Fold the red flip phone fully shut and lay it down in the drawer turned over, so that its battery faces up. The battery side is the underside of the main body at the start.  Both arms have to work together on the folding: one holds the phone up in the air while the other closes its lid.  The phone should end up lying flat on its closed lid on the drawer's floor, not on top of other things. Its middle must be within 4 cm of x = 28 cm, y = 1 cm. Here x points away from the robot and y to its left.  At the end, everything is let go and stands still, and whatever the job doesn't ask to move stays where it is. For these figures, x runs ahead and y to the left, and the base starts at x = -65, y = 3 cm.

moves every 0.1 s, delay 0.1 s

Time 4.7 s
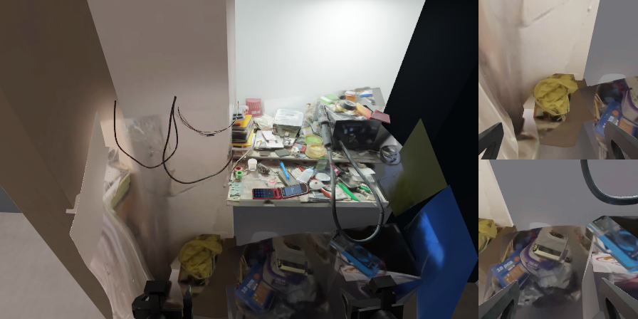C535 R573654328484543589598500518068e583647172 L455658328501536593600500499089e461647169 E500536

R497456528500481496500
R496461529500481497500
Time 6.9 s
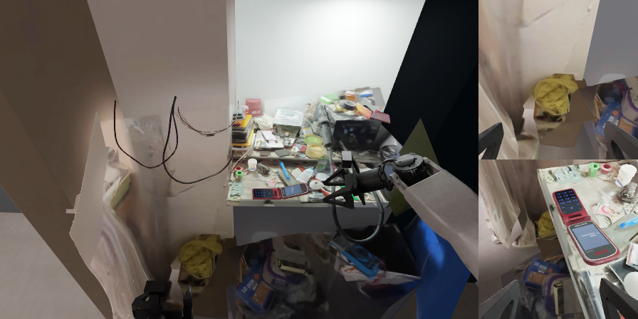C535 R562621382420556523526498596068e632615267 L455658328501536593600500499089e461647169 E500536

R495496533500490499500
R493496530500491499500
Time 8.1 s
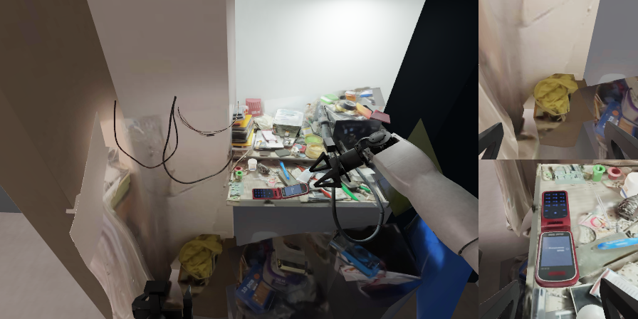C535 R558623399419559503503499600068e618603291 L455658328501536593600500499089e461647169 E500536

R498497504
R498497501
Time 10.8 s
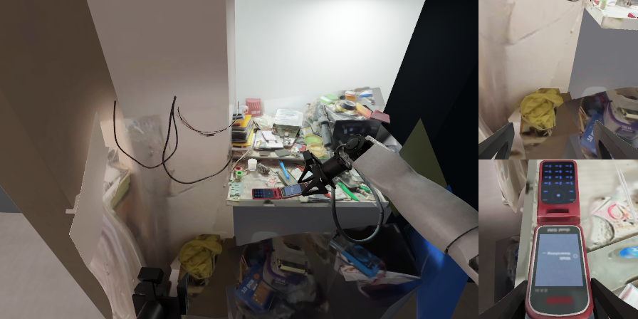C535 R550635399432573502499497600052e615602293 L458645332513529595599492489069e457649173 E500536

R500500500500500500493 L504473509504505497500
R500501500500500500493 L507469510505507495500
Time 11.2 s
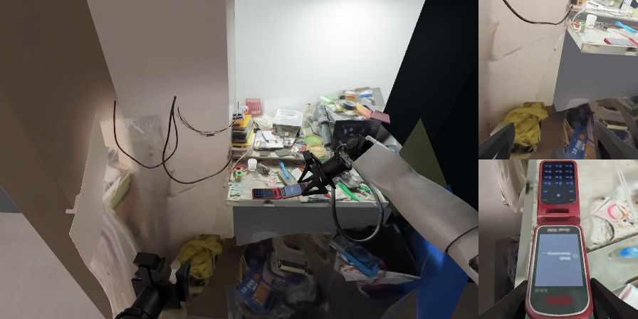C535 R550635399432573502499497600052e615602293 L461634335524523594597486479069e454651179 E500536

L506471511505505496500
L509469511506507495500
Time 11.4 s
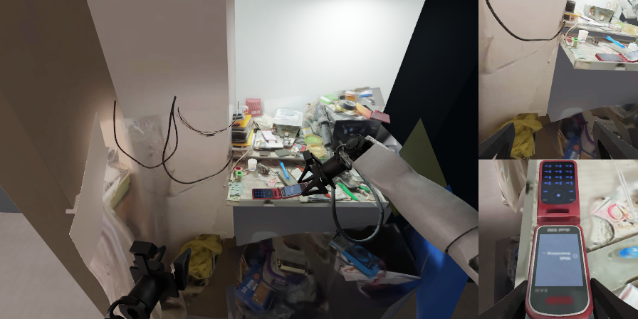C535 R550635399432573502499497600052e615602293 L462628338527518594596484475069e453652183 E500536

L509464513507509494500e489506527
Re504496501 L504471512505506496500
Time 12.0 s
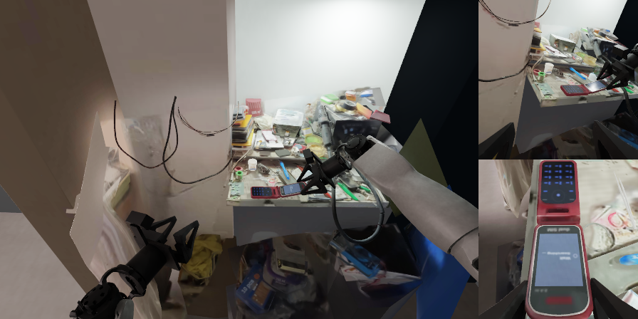C535 R549631398427569501500498600052e616601293 L469607345547501588585475454069e450655200 E500536

R492447501501500521490 L518449528511513490500
R490456499500500520490 L518453528510513490500
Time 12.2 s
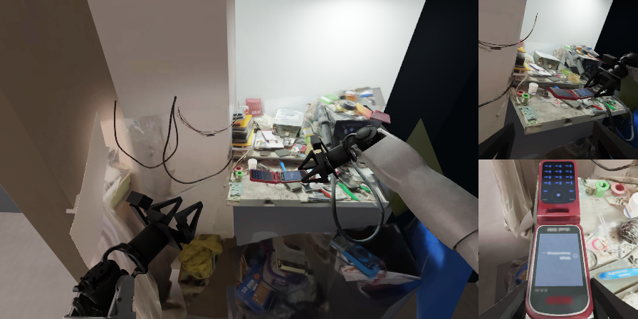C535 R548618399419558503501496600052e617600293 L472596350555490583579473445069e450655211 E500536

R487463498500500520490 L520457528510514489500
R485467497499500521490 L521458528511514489500
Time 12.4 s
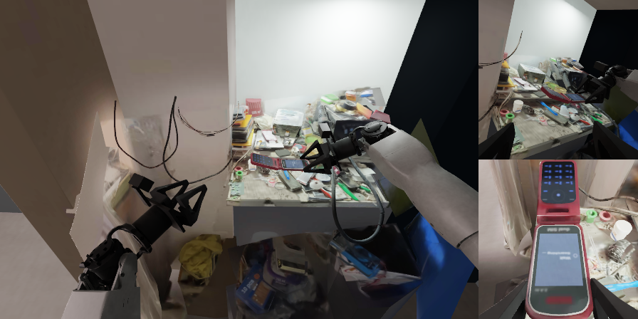C535 R548609400412546504503496600052e617601292 L476588355561481577571471436069e450655221 E500536

R482469498500499521490 L521461529511513489500
R482471499500500521490 L523462529510513490500
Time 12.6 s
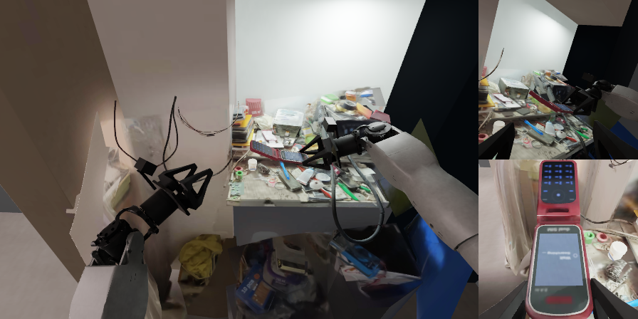C535 R546602399406533504503497600052e615603292 L480580360567471568562472427069e451654231 E500536

R484472500500500521490 L524465530510514489500e508486553
R485474499500500522490 L524466530511514489500
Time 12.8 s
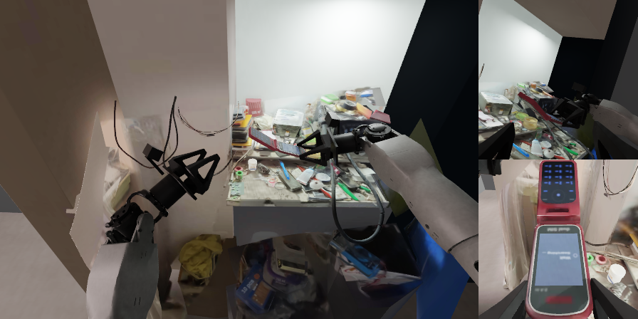C535 R543596399402520504504496600052e613605292 L485574366571461559553472420069e453652241 E500536

R486478499500500520490 L521472529510513490500
R486482499500500518490 L520475528508511491500
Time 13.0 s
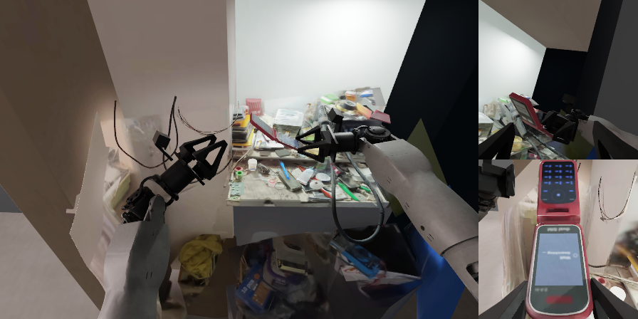C535 R541590399400506504504496600052e610608291 L489568371573452549542475413069e454649251 E500536

R489488499500500514490 L516481521506508493500
R490487500500500514490 L518483521506509493500
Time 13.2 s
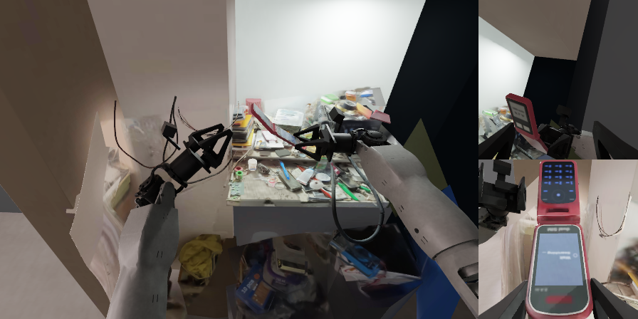C535 R539588399400495504504497600052e606611291 L493564376573446541535478409069e457646258 E500536

R490485501500500516490 L520483523508511492500
R491486501500500514490 L518488523505509493500
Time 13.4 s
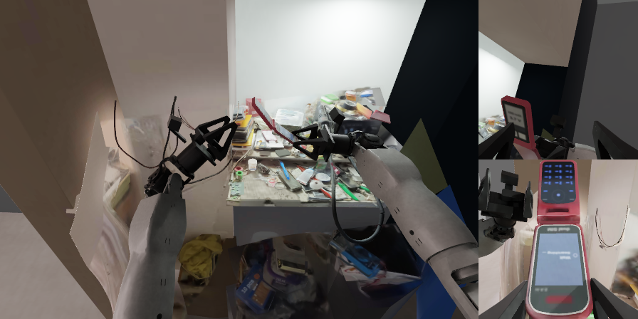C535 R537585399401486504505497600052e604613291 L496561379573440533527481406069e459643264 E500536

R489489499500500514490 L519484522506509493500
R490488500500500516490 L521483522508510491500
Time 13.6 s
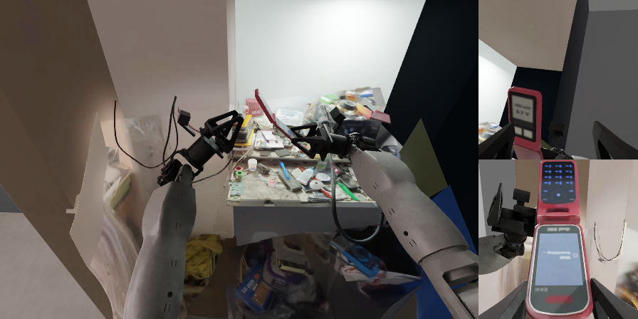C535 R536583399403477504505497600052e600615291 L500559384572436526520483403069e462638271 E500536

R492489500500500515490 L519490524505508493500e507476532
R490492500499500513490 L520489521506508494500e505475530
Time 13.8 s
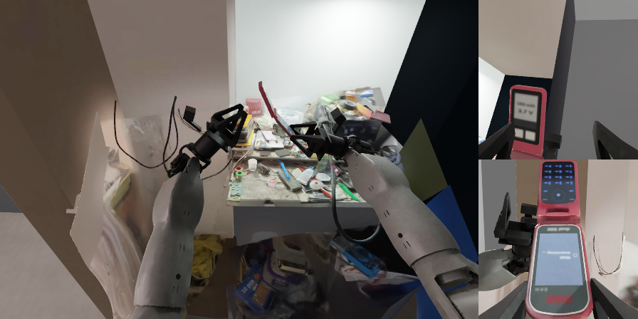C535 R535581399405469505506497600052e598616290 L502558387570432519514487402069e464635276 E500536

R492493500500500512490 L517490516507508495500
R495492500500501512490 L510493522504505495500
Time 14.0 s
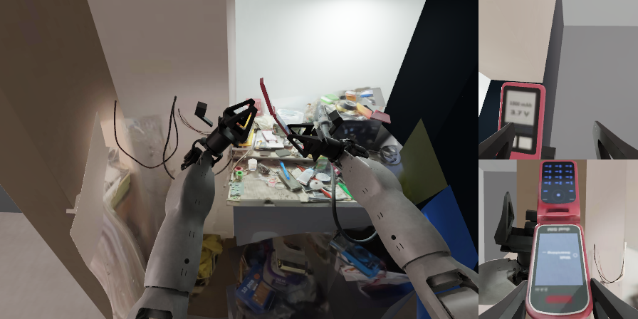C535 R533580399409460505506498600052e593618290 L509556391568427510505492401069e466630282 E500536

R495494500500500510490 L511492516503505495500
R497495500500500507490 L509494509502504496500
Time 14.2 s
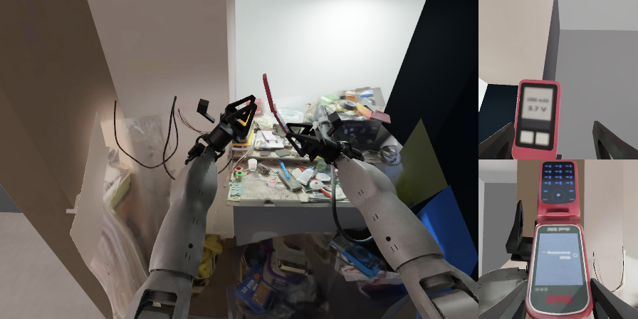C535 R532579400411455505507498600052e591619290 L509555394566426507503493400069e467626286 E500536

R496496499500500505490 L508496507502503497500e497487512
R498495500500500505490 L507498506503503498500e494488512
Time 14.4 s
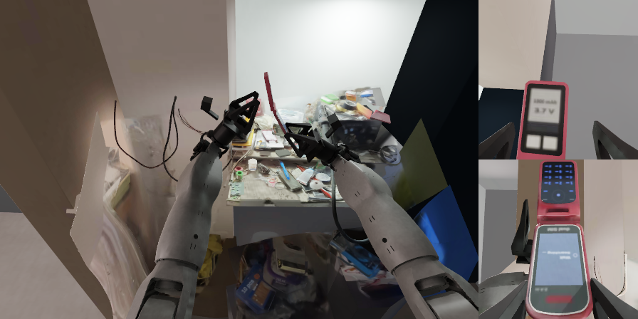C535 R531579399413451505507499600052e589620289 L512553397563423503499495400069e469622290 E500536

R499494500500500506490 L505501509502502500500
R498495500500500505490 L499497509501501498500
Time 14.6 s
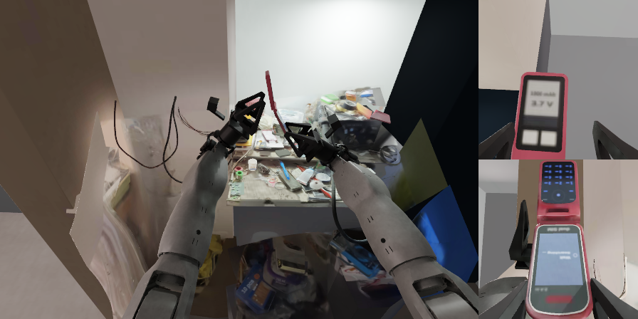C535 R531578399414449505507498600052e588621289 L515554397563422500496497400069e469620292 E500536

R498496500500500505490 L503495506502502498500
R499497500500500505490 L504497506502502498500
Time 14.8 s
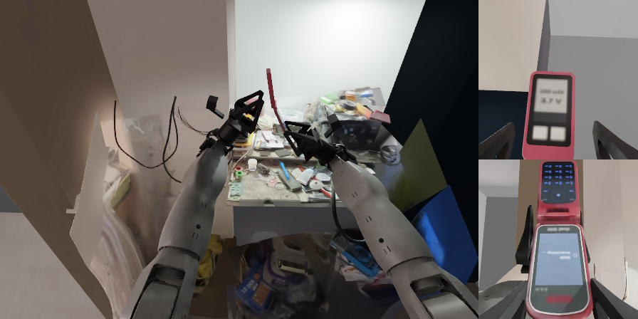C535 R531577399416447505507498600052e587621289 L514554399563422499496498400069e469618293 E500536

R499497500500500505490 L505498506501502498500e497488510
R499497500500499503490 L503497503e495493506
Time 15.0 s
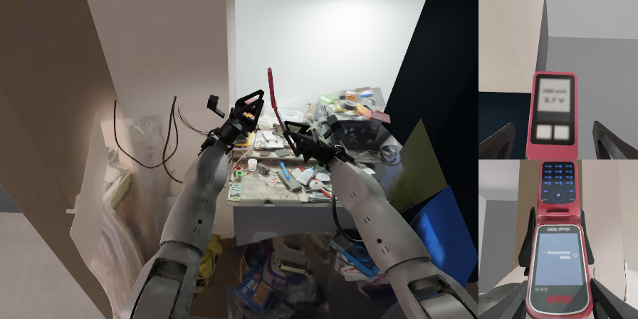C535 R531577400417444506508499600052e586621289 L515553400561421497494499400069e470616295 E500536

R499497500 L502499501
R500497500 L496499501
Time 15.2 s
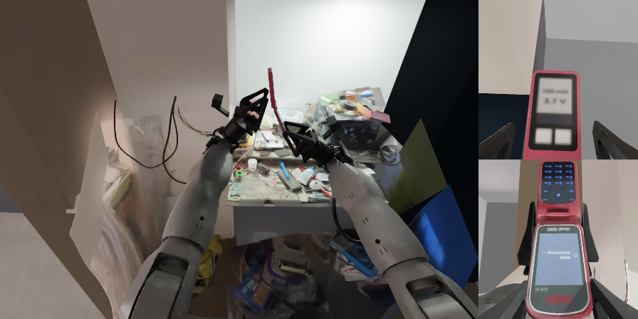C535 R530577399418444505507499600052e585621289 L517553400560420496492499400069e469615296 E500536

R501497499 L497501501
R500498499
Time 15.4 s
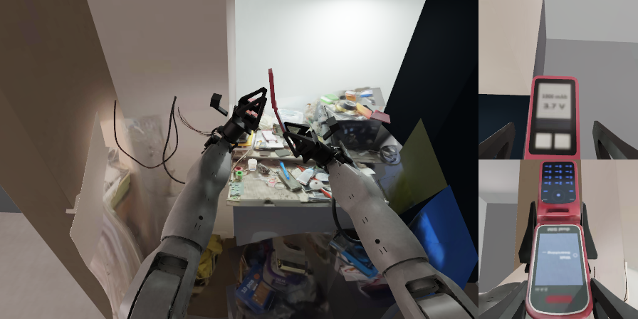C535 R531578400418443506507499600052e585621289 L516552400560420496493500400069e469614296 E500536

hold
hold
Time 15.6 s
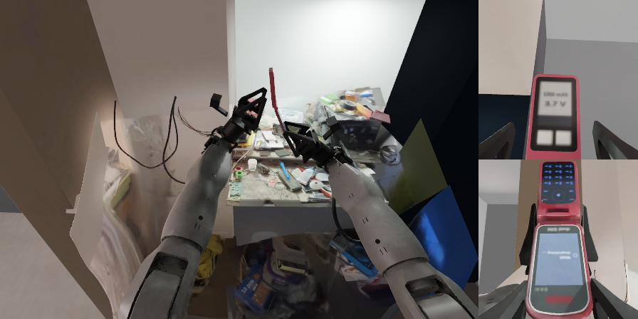C535 R531577400418443505507499600052e585621289 L516553400560420496493499400069e469614296 E500536

hold
L504499500
L506499500
L509499500501500500500
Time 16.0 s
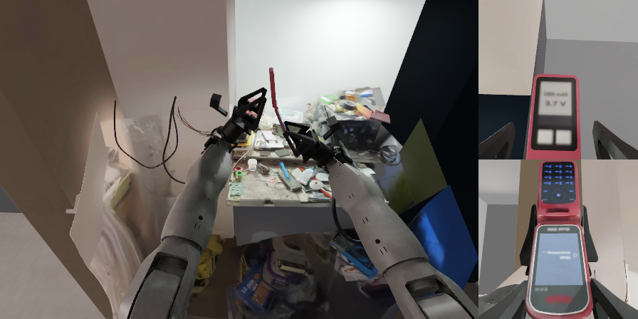C535 R531577400418443505507499600052e585621289 L516553400560420496493500400069e469614296 E500536

L509498499
L511497499e497498502
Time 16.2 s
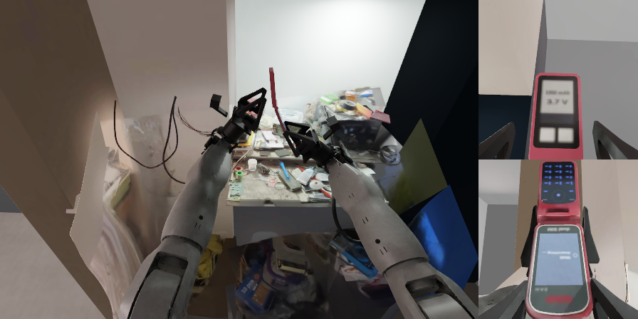C535 R531577399418443505507499600052e585621289 L516553401560420496494500400069e469614297 E500536

L511496499e495498502
L506497500
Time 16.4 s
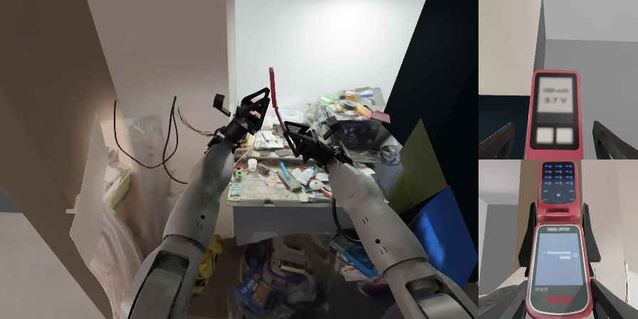C535 R531577399418442505507499600052e585621289 L520553400560420495493501400069e469614297 E500536

L499498501
L498499501
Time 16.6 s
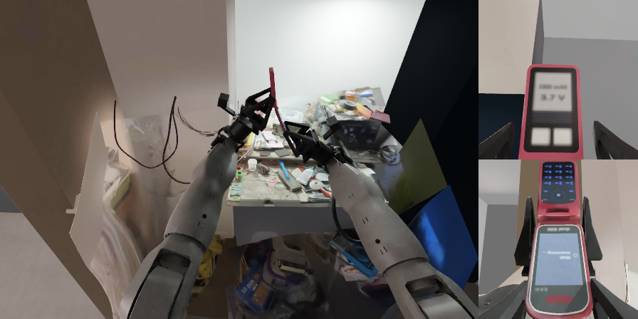C535 R531577399418442505507499600052e585621289 L521552400561421495493501400069e469613297 E500536

hold
hold
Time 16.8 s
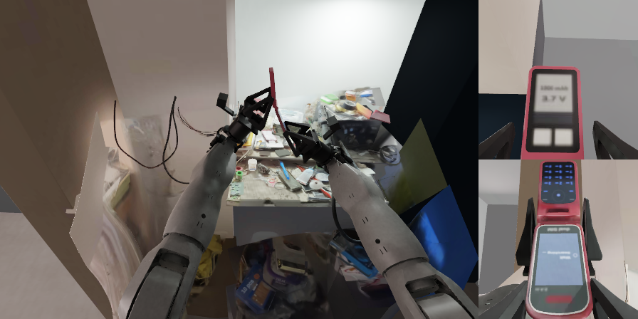C535 R531577399418442505507499600052e585621289 L521552400561421495493501400069e469613297 E500536

hold
L500499500500499500493
L500500500500499500493
L500500500500500500486
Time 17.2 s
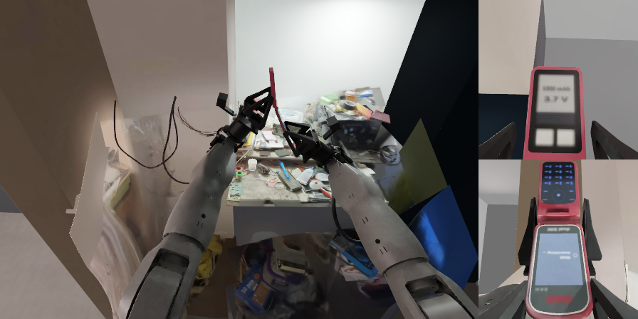C535 R531577399418442505507499600052e585621289 L520552400561421496494500400064e469613297 E500536

L500500500501500500486
L500500500500500500486
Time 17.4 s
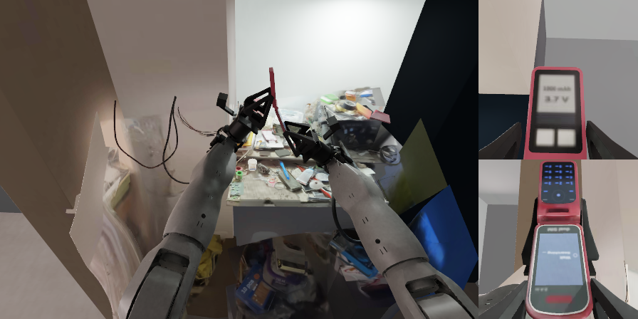C535 R531577400418442505507499600052e585621289 L520552400561421496494501400054e469613297 E500536

L500500500500500500486
L500500500500500500493
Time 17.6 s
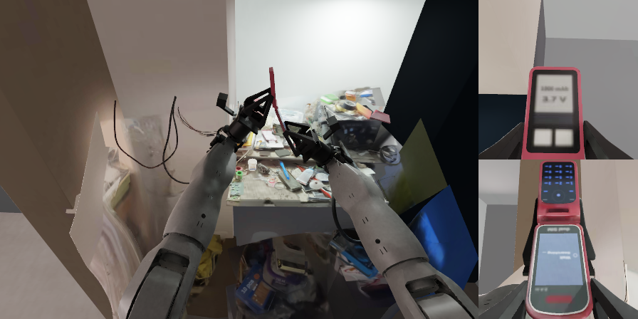C535 R531577400418442506507499600052e585621289 L520552400561421496494501400051e469613297 E500536

L500500500500500500493
R501505500500500495490 L500506500501500505493
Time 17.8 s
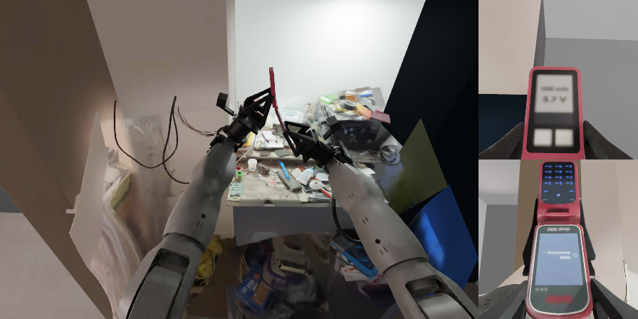C535 R531577400418442506507499600052e585621289 L520552400561421496494501400051e469613297 E500536

R503510500499500490490 L500512500501500510490
R507515501499501484490 L499521501501499517490
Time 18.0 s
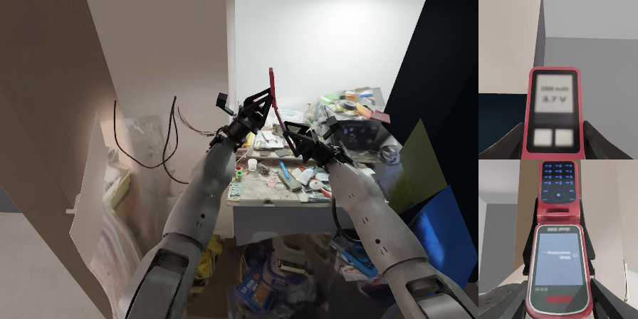C535 R531578400417444506507500600052e586621289 L520553400563422495494501400051e467613297 E500536

R509518501499501481490 L499525501501499520490
R508516501500501480490 L499527501502499522490
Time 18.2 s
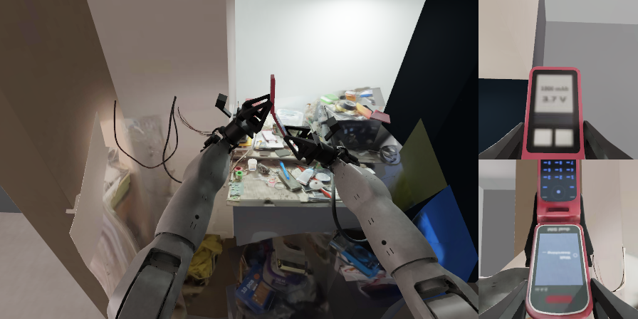C535 R532582400411455507507500600052e590620289 L520558400572430495493500400051e463613298 E500536

R507514501500501480490 L498525502502499521490
R506512501500501479490 L498525502502499521490
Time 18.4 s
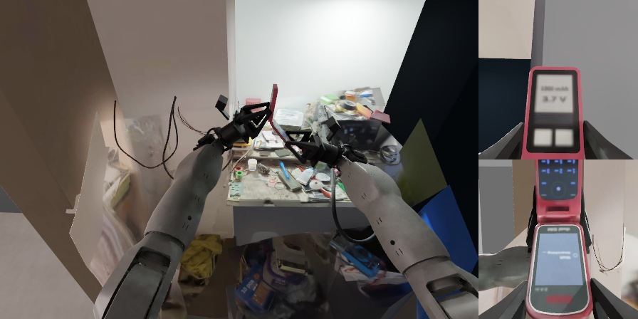C535 R533587399406468507507500600052e596619289 L520564400581442494493500400051e457613298 E500536

R506511502500501480490 L498525502501499521490
R505511502500500480490 L499527502501499522490
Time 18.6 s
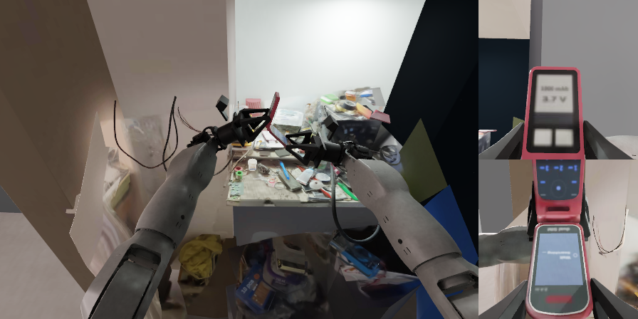C535 R533590399402482507508500600052e600616289 L520569400588454494493501400051e452612298 E500536

R504511502500501480490 L499527502501499521490
R503509503500501480490 L498526502502499521490
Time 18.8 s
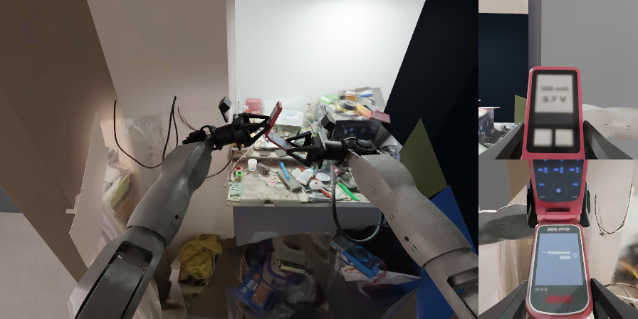C535 R534594399400496507507500600052e604614290 L521575400594468494493500400051e448610299 E500536

R503508502500501480490 L498526502502499521490
R502508503500501480490 L498527503502499521490
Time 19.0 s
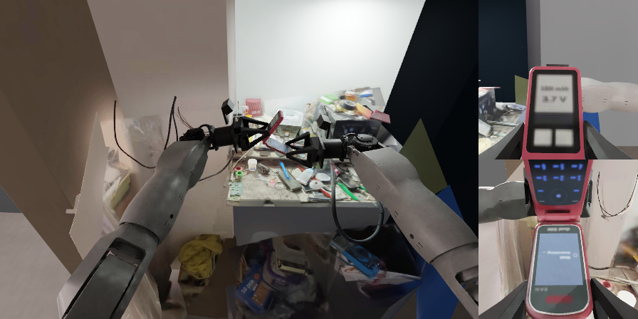C535 R534597399401511507507500600052e608611291 L520581400598482493493500400051e444608299 E500536

R501507503501501481490 L497527503501499520490
R499507503501501481490 L498528503501499521490
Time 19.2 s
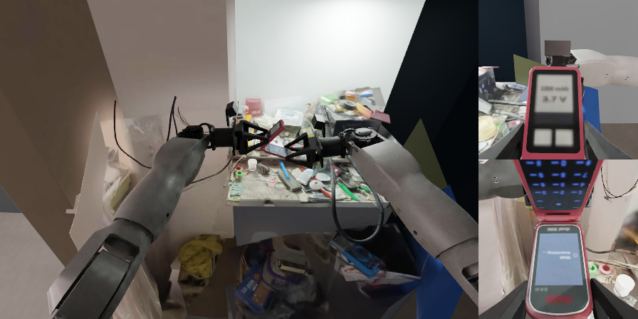C535 R534600399403525507507499600052e610608292 L520586400600496493493501400051e440606300 E500536

R499507503501501480490 L497528503502498521490
R497506504501500480490 L497528503502498521490
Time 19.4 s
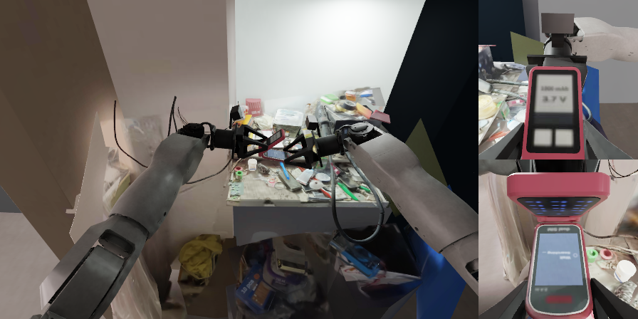C535 R533603399408538507508500600052e611604293 L520593400599511493493500400051e438604301 E500536

R496504504501500482490e498484511 L497525503501498519490
R498499504501501489490e497491507 L498516504501499512490
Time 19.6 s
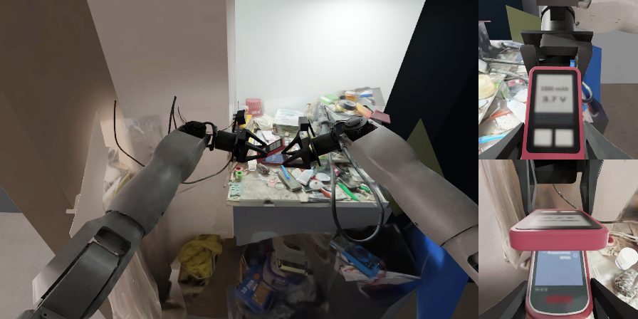C535 R532605399412547507507499600052e612602295 L520597400597522493493501400051e436603301 E500536

R497502503501501491490 L497512504501499509490
R496504503500501490490 L498514502500499510490
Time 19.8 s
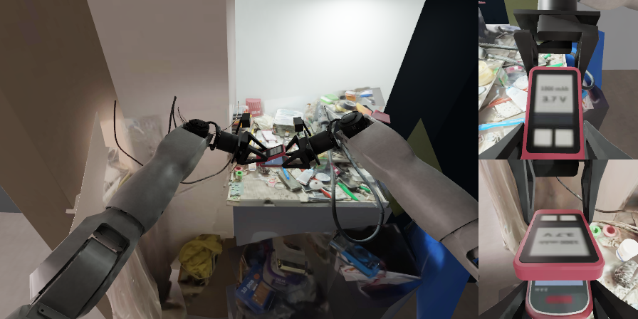C535 R532606399418557507507499600052e612599296 L520601400594532494493501400051e435601302 E500536

R496503503501501490490 L497516502500499511490
R497500504501500492490 L497512502500499508490
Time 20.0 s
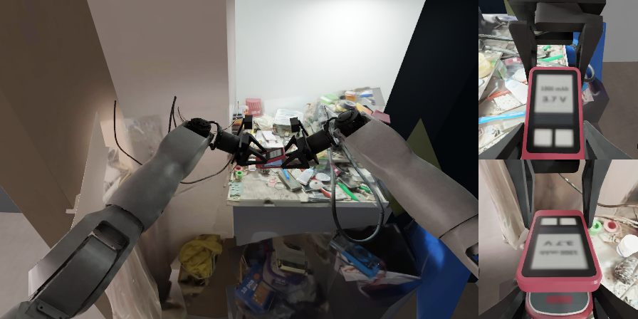C535 R531608399422562507507499600052e612598297 L520605400592539494493501400051e435600302 E500536

R497501503501500494490 L497507503500499506490
R498499503501500495490 L498506502500499506490
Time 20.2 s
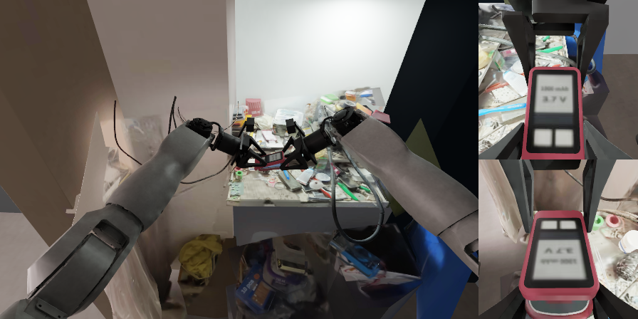C535 R531609399424565506508499600052e611597298 L520607400590543494493501400051e434599303 E500536

R498501503501500495490 L498507502500499506490
R498501503501501495490 L498509501500499506490
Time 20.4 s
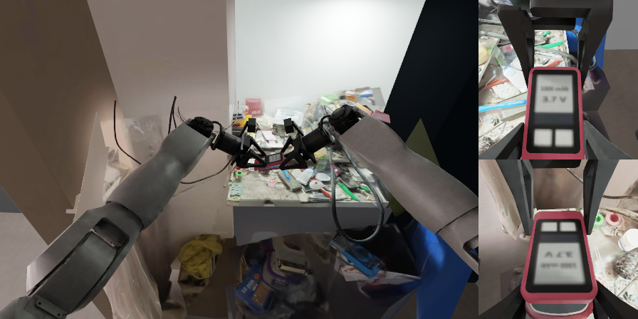C535 R531609400427568506507499600052e611596299 L520607400589546494493501400051e434598303 E500536

R498500503501501495490 L498509501500499506490
R498500503501500496490 L498507502500499504490
